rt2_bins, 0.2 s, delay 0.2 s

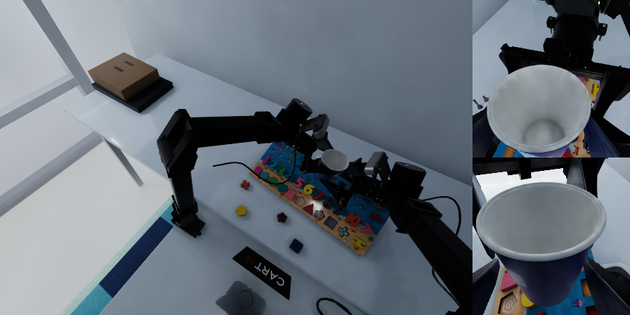R 324 -32 151, 11 94 -31, 99 -12 -2, 77. L 330 -20 188, 12 -93 -35, -99 -14 3, 70. Camera -124 14 714, 49 32 -81, 56 -83 1

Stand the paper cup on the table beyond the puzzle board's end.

0 128 128 128 128 127 128 69 128 128 128 128 128 128 63
